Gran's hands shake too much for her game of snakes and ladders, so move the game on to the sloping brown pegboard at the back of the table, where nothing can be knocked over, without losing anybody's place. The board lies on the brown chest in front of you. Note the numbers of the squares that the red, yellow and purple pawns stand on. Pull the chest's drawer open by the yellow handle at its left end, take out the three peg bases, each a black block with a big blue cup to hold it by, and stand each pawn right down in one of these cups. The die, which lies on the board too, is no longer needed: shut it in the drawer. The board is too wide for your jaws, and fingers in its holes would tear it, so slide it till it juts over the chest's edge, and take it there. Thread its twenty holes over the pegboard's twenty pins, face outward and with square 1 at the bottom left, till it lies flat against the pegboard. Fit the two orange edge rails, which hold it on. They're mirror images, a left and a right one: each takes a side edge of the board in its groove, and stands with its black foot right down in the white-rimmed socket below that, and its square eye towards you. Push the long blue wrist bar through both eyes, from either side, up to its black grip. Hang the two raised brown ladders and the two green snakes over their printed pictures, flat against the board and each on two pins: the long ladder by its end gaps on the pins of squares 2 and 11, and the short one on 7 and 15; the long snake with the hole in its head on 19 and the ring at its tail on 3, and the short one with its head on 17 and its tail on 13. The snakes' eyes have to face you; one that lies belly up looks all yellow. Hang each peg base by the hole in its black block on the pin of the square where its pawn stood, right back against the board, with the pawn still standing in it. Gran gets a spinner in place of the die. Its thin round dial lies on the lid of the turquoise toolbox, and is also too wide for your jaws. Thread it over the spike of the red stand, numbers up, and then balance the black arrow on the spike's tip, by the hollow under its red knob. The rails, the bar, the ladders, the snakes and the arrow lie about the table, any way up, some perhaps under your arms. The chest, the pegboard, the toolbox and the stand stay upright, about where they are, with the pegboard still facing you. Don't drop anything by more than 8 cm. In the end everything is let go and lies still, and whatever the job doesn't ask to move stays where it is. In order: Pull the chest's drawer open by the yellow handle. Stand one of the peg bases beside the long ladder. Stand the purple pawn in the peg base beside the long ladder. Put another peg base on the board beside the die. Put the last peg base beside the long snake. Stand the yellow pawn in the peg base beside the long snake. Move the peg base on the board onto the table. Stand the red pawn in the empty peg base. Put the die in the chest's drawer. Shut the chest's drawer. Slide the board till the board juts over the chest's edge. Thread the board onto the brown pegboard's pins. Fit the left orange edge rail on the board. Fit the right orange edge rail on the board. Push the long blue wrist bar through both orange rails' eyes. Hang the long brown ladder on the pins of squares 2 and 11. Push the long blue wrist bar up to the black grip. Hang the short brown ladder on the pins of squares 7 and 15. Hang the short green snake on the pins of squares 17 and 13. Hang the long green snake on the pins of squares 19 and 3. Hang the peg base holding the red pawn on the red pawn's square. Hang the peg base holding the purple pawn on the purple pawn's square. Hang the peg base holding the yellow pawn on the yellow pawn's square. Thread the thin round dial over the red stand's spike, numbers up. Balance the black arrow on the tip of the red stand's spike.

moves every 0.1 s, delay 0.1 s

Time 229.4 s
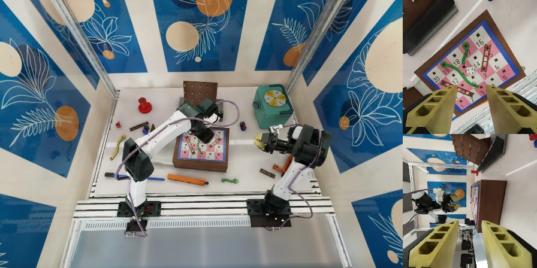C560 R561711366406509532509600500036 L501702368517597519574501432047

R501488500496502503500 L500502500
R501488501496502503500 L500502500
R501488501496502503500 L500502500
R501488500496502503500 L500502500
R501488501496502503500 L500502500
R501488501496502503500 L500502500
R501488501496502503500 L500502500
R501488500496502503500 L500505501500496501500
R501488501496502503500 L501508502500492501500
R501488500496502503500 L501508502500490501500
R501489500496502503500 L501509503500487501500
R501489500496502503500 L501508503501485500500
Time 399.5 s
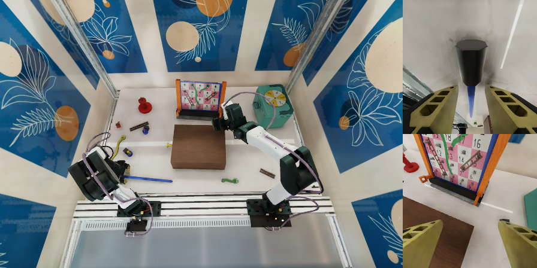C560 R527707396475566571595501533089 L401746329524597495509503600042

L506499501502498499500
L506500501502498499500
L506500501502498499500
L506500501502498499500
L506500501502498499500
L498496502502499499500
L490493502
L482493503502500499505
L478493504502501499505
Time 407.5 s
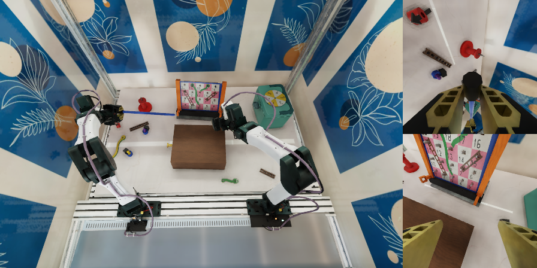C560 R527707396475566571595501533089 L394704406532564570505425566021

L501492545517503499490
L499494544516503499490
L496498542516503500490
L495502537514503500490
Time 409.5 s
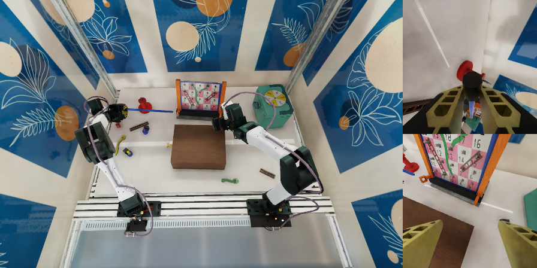C560 R527707396475566571595501533089 L388726426533556576504419558021

L501484510508502500490
L502484509508502500490
L502484509508502500490
L502484509508502500490
L502485509508502500490
L502485509508502500490
L502485509508502500490
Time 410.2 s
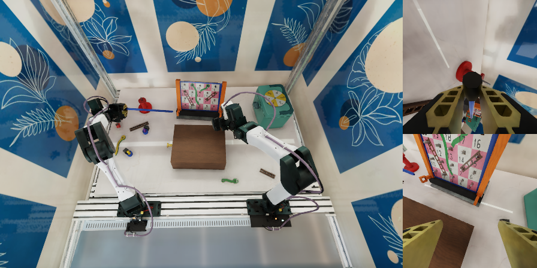C560 R527707396475566571595501533089 L388725427533555576505418557022

L502485508507502500490
L502485508507502500490
L502486508507502500490
L502485508507502500490
L502486508507502500490
L502485508507502500490
L502486508507502500490
L502486508507502500490
L503491509508503500490
L503496510510503500490
L503496510510503500490
L504500509509503499490
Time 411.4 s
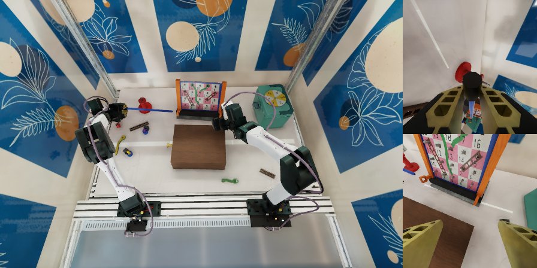C560 R527707396475566571595501533089 L387725428533554578506417555022

L506502507509503499490
L506504506508503498490
L507502505507503498490
L506498505507503498490
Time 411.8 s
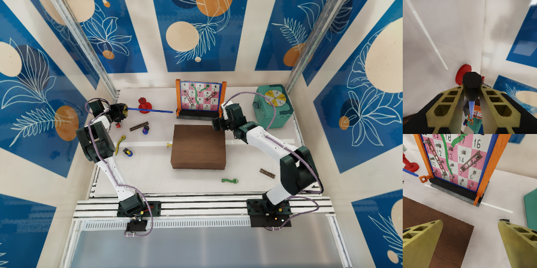C560 R527707396475566571595501533089 L387728429533552579507415553022

L506494504507503498490
L506496502505502498490
L506501500502501498490
L505504498500501498490
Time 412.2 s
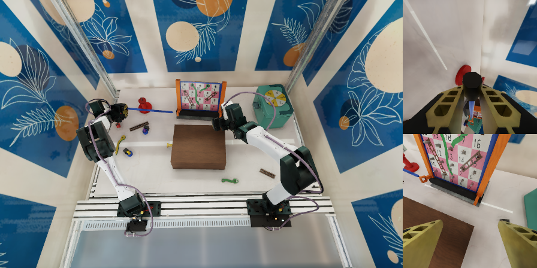C560 R527707396475566571595501533089 L387728429533550580507414551022

L504504498
L504504498
L504504498
L504504498
L504503498
L504503499
L503500500
L503498501
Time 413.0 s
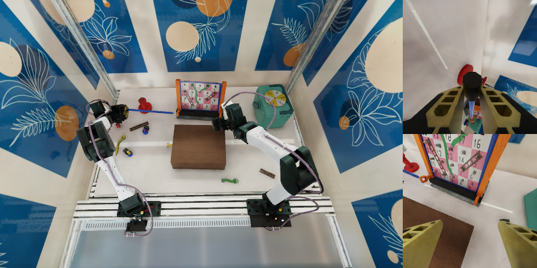C560 R527707396475566571595501533089 L387730429533551579506415552022

L503498501
L503498501
L503498501
L503498501
L503498501
L503497501
L502496502
L501496503
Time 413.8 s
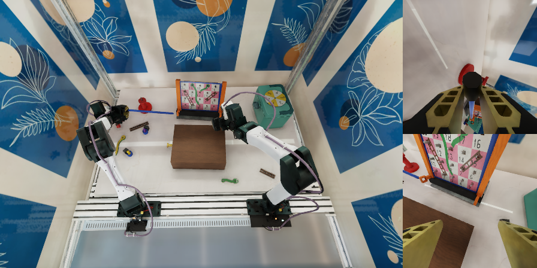C560 R527707396475566571595501533089 L388730428534551579506415553022

L501496503
L501496502
L501496502
L503496502
L505496502
L507495502501500500490
L509494502
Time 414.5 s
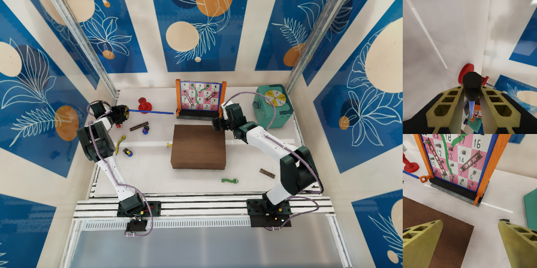C560 R527707396475566571595501533089 L388730428534551579505415553022

L507492503
L504490504503499501490
L503488505503499502490
L503488505503500502490
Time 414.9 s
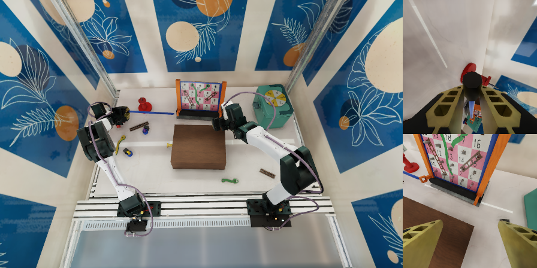C560 R527707396475566571595501533089 L389732427535552578503416554022

L503487505503500502490
L503487505503500503490
L503487505503500503490
L503487505503500503490
L503487505503500503490
L503487505503500503490
L502488505503500503490
L500488504503499502490
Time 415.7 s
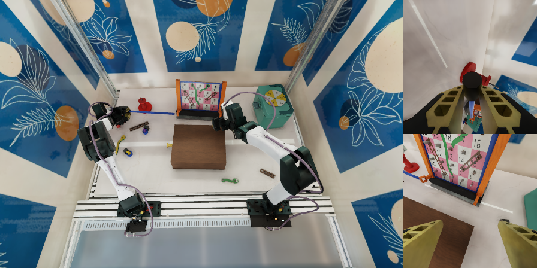C560 R527707396475566571595501533089 L390732427535552578504416554022

L498488503503499502490
L497489502503499502490
L497489502
L498490501
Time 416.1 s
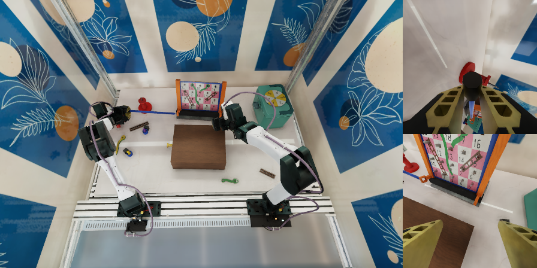C560 R527707396475566571595501533089 L390732428535551579504415553022

L498490501
L498490501
L497489501
L497489501
L498489501
L498490501
L498489501
L499489502501499500490
L500490502500498498490
L500489502
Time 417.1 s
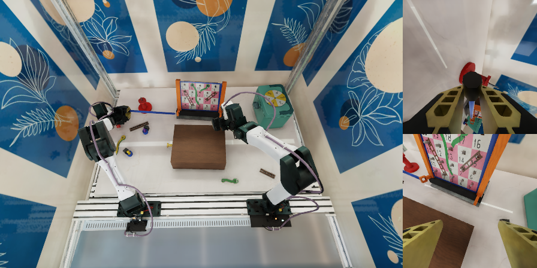C560 R527707396475566571595501533089 L390732428534551579504415553022

L499489502
L499489502
L499489502
L499489502
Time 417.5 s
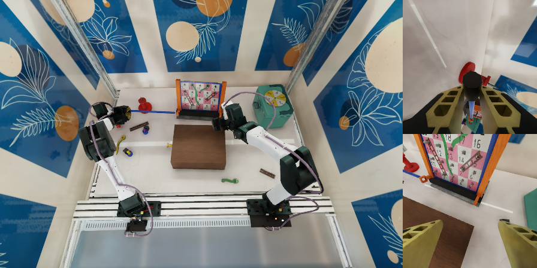C560 R527707396475566571595501533089 L390732428535551579502416554022

L499489502
L499490501
L499492501
L499496501
